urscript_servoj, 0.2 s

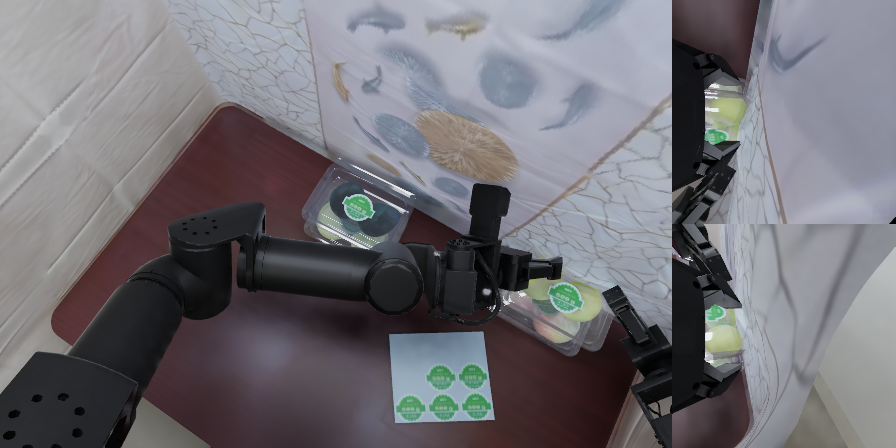R joints 103 -112 -74 -100 -129 -1 -4, 545 -252 184, 70 46 -55, 1 -77 -64, 85. L joints -51 20 -74 -90 109 -4 44, 540 -100 182, 65 -48 -59, 1 -77 64, 85. Camera 178 53 980, 28 18 -94, 53 -85 0
servoj([1.8061, -1.9540, -1.2886, -1.7522, -2.2448, -0.0185, -0.0660]) # right
rq_move(52) # right
servoj([-0.8857, 0.3555, -1.2940, -1.5763, 1.9096, -0.0653, 0.7702]) # left
rq_move(52) # left

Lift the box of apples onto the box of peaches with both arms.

servoj([1.7596, -1.8447, -1.3051, -1.8670, -2.2448, 0.0210, -0.1061]) # right
rq_move(50) # right
servoj([-0.8871, 0.4185, -1.2718, -1.7310, 1.9179, -0.0781, 0.8587]) # left
rq_move(50) # left
